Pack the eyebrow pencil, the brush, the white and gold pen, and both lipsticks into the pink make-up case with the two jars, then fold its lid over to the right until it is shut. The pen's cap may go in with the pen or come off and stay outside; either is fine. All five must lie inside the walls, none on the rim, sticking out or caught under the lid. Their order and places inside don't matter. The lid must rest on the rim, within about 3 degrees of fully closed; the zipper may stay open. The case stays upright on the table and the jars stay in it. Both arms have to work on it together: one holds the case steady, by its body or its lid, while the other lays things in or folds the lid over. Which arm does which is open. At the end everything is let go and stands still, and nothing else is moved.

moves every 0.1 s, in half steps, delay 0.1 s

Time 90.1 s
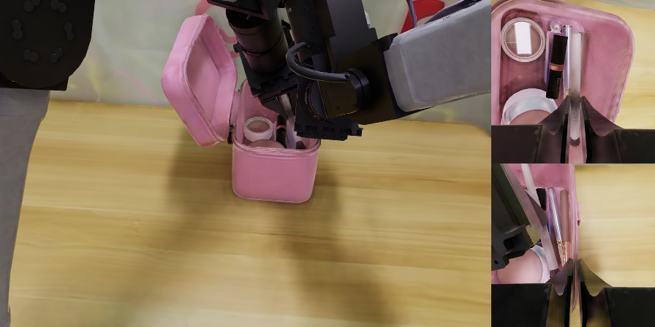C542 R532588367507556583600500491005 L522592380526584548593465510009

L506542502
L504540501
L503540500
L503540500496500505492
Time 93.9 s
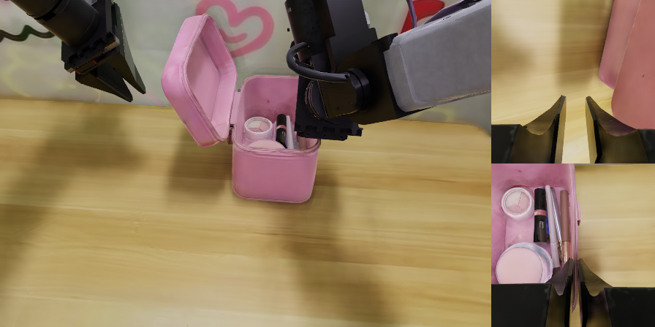C542 R532588367507556583600500491005 L467581376545582536587451502020

L557464507511510491500
L555450500506508490500
L554432496503504490500
L551414499505502491500
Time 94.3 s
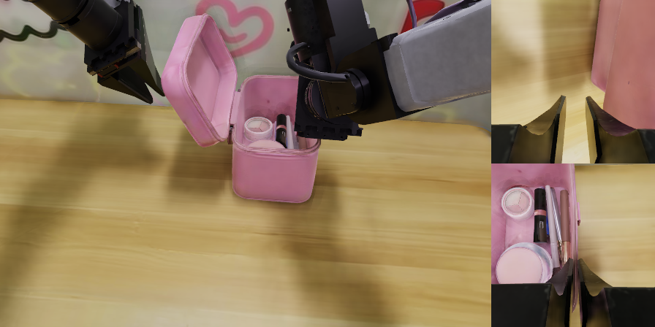C542 R532588367507556583600500491005 L475579377548580536587450496020

L557408491504502493500
L561412484
L566420477
L572422477497498495500
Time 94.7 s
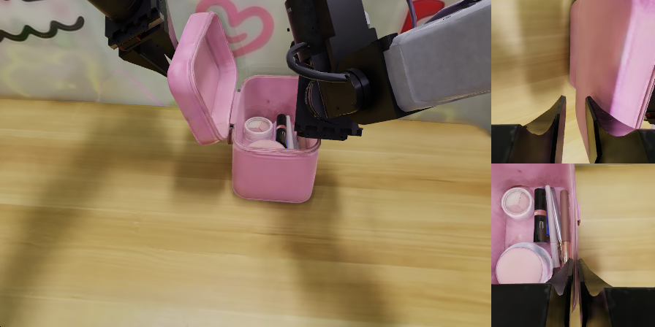C542 R532588367507556583600500491005 L484569378549579538586449494020

L573434475497498495500
L572444477497498495500
L547460479495498496500
L524470484495498496500
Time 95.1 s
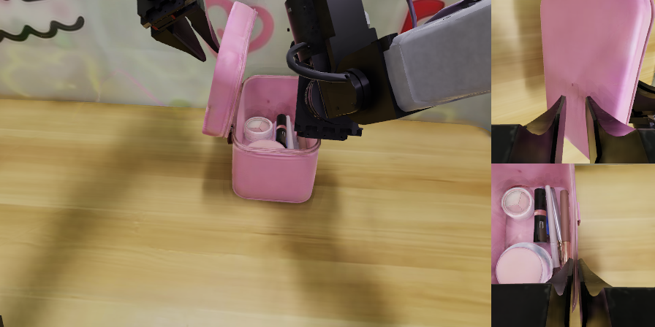C542 R532588367507556583600500491005 L495563377549578538586449493020

L505480488495498496500
L501484490495498496500
L501484490
L501482490
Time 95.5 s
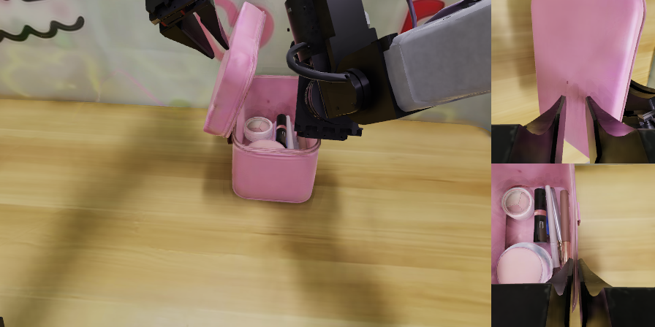C542 R532588367507556583600500491005 L496562376549579538586449495020

L501484493
L502486494
L501490496
L501492496
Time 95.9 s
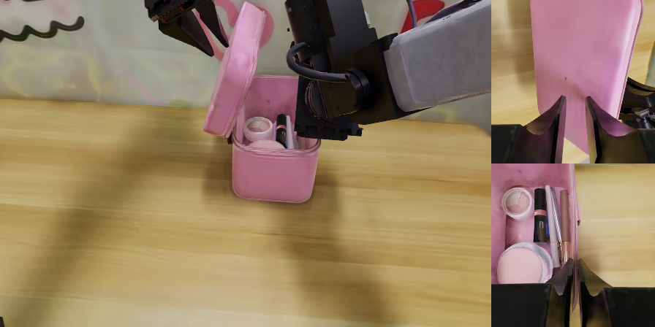C542 R532588367507556583600500491005 L496561376549579537586449496020

L503492497
L504492498
L504492498
L503494500
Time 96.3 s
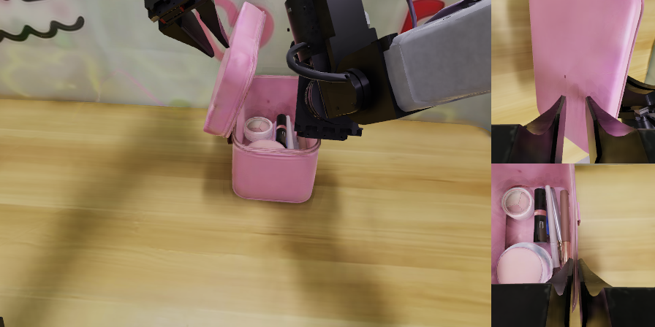C542 R532588367507556583600500491005 L496561375550579536585448496020

L500494500
L500494500
L500494500
L500496500
L500496500
L500496500
L500496500
hold
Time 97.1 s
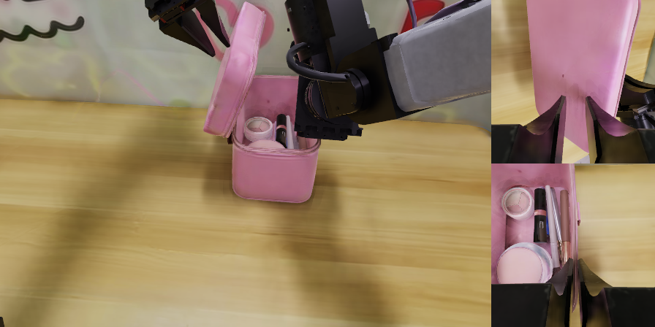C542 R532588367507556583600500491005 L496561375550579536585448496020

hold
hold
hold
hold
R498500499500500500539
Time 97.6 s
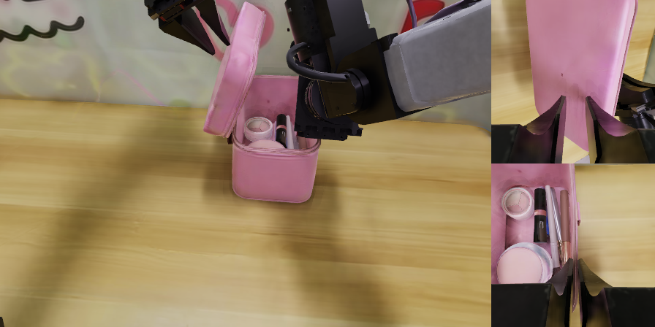C542 R532588367507556583600500491005 L496560375550578537585448495020

R498500499500500500539
R498480496500500500528
R499458492
R504430485 L507502501
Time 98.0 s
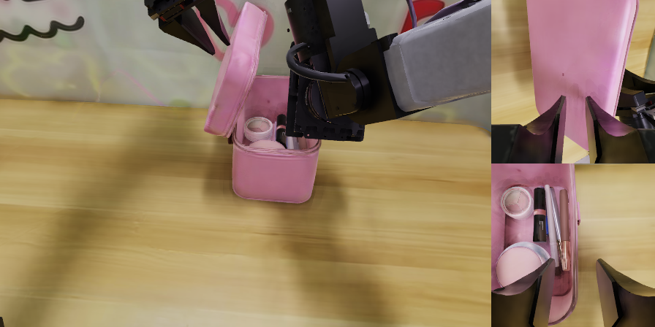C542 R532588366508558581600498491042 L496560375550578537585448495020

R506398484 L513502500
R536404473499500504500 L523502501
R566428459489500504500 L533502502
R585460449480500502500 L541504501
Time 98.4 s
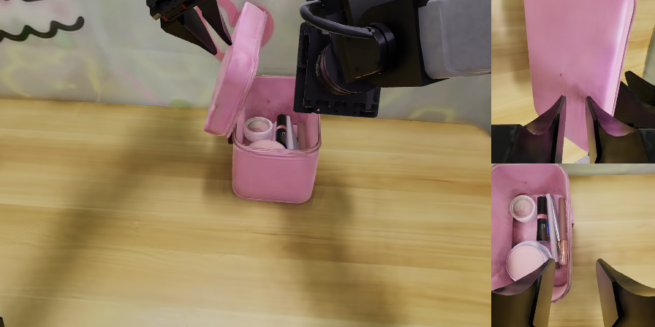C542 R537574364509556583599500489042 L498560374551578536585447495020

R585476446476496503500 L547506503
R542486460481490504500 L550512506
R508488475488488505500 L555520510
R486490488493488505500 L558530512502494504500
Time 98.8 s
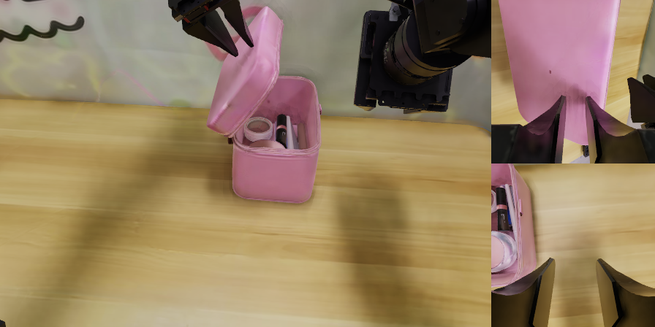C542 R550572358512563577599497486042 L506559372553577536584446493020

R481488494498490506500 L561542515499494504500
R483486499499492507500 L562560516498494506500
R483484501502492507500 L561578518496492507500
R485484503502494507500 L554588517495492509500
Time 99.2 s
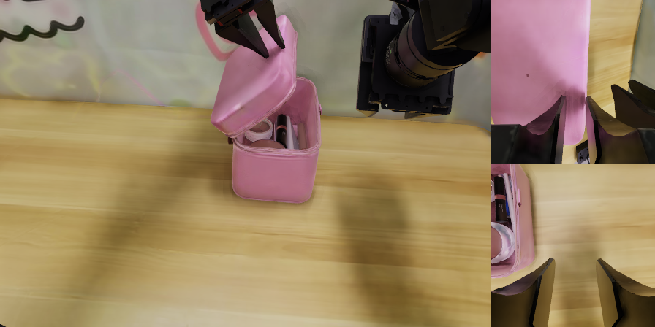C542 R549572357510565575599498489042 L516561372554576537583445491020

R490488502502496504500 L544594516495492509500
R494492500 L528590516495490509500
R497494500 L514586517495490509500
L506570518496492507500
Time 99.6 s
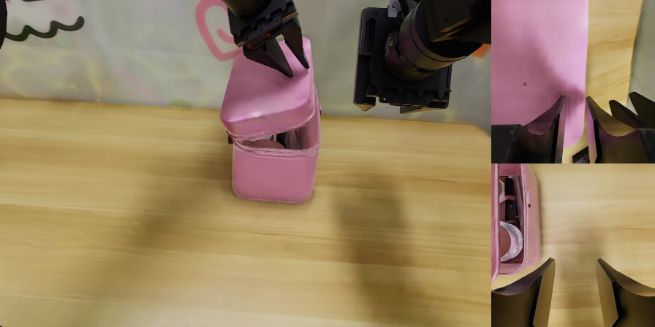C542 R548571357507565576600500491042 L522568371554576536583445491020

L501558517496492507500
L501552514495494509500
L498550512495494509500
L498552509494494510500
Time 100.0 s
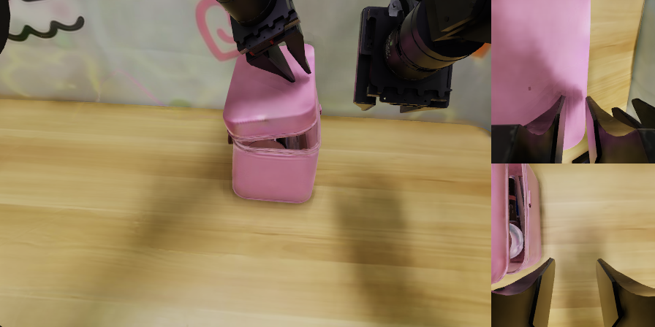C542 R548571357507565576600500491042 L523568372555575537582444492020

L498552509494494510500
L498546506495496509500
L496532502496498507500
L497512500
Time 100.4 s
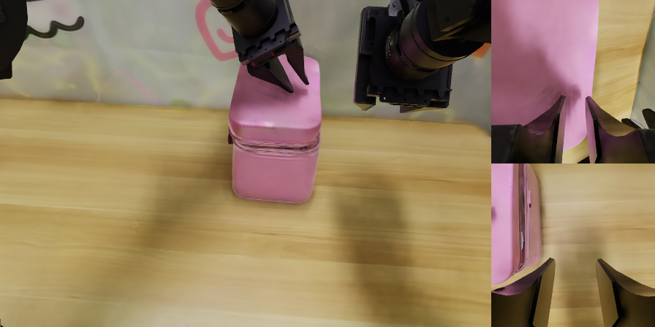C542 R548571357507565576600500491042 L523573373552577537584446494020

L497512497
L497512497
L497510497
L497512497
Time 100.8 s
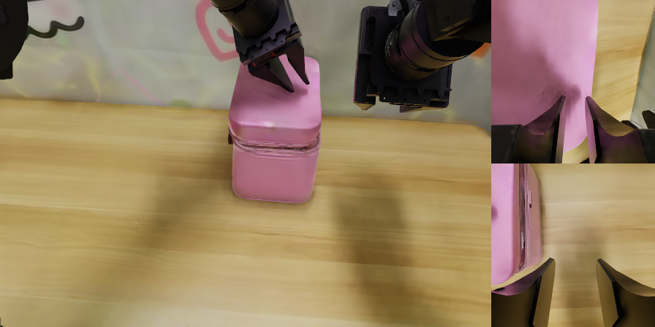C542 R548571357507565576600500491042 L523573373551577537584447494020

L497510497
L497510497
L497510497
L497510497
L497510497
L480482493
L465456489
L442436482
L425414474
L417402471
L425388471504502495500
L458392478511506491500
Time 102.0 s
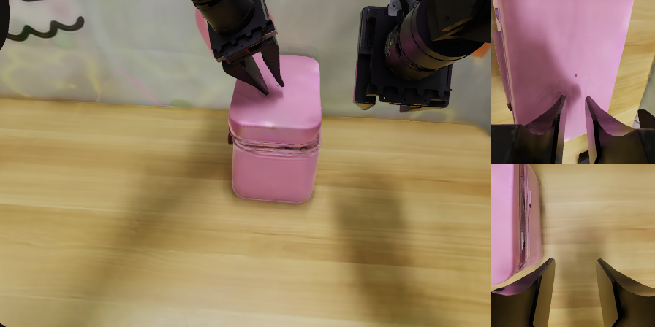C542 R548571357507565576600500491042 L511572371545583533588452501020

L484400481513508488500
L499410486514508486500
L503416490514508486500
L506414492516508485500
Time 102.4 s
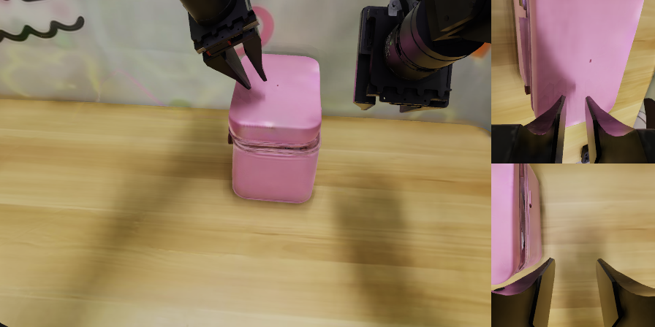C542 R548571357507565576600500491042 L508570370544584533589454501020

L505414494516508485500
L508420494516506485500
L504440495510504488500
L503472497505502494500
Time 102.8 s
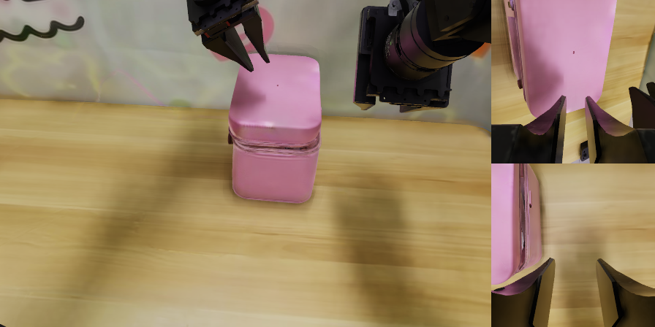C542 R548571357507565576600500491042 L509560369549579537586449495020

hold
L500512500
L499512502
L499512502
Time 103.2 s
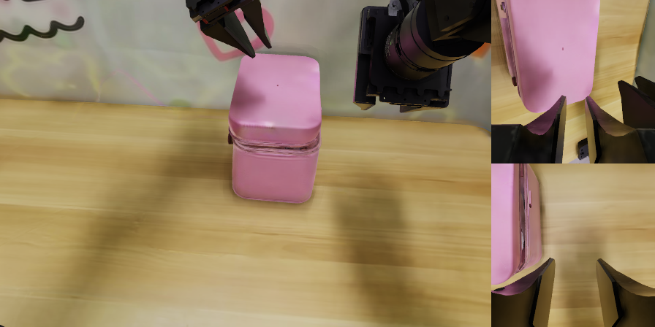C542 R548571357507565576600500491042 L509558369551578537585448494020

L499512502
L499512502
L499512502
L499512502
L499512502
L499510502
L499510502
L499510502
L499510502
L500508500
L500506500
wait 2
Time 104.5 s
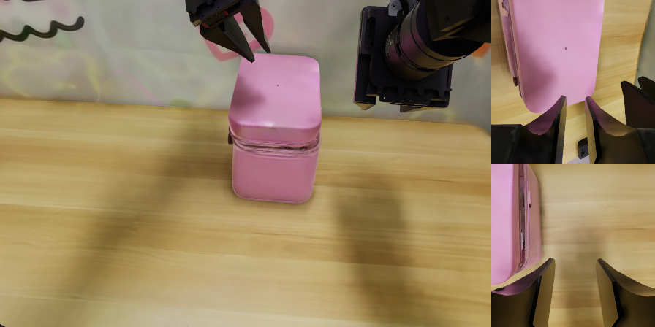C542 R548571357507565576600500491042 L509559369550578536585448495020

hold
hold
hold
hold
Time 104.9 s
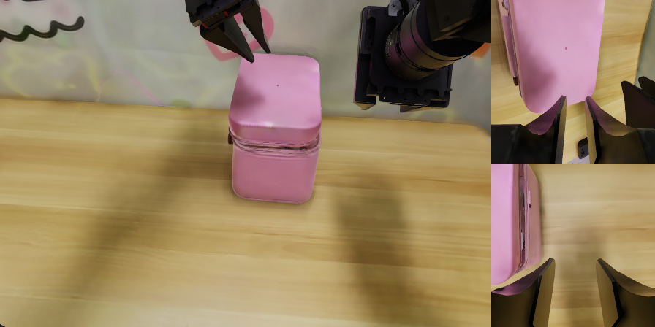C542 R548571357507565576600500491042 L509559369550578536585448495020

hold
hold
hold
hold
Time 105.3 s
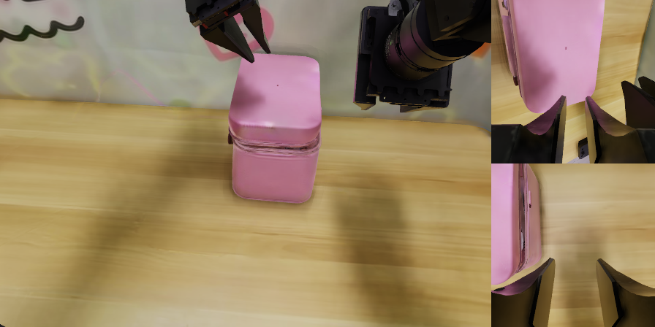C542 R548571357507565576600500491042 L509559369550579536585448495020

hold
hold
hold
hold
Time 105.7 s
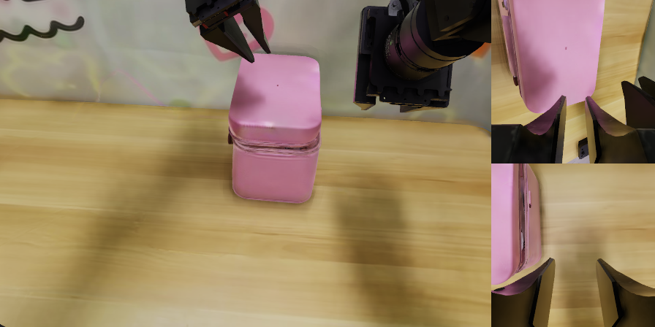C542 R548571357507565576600500491043 L509559369550578536585448495020

done
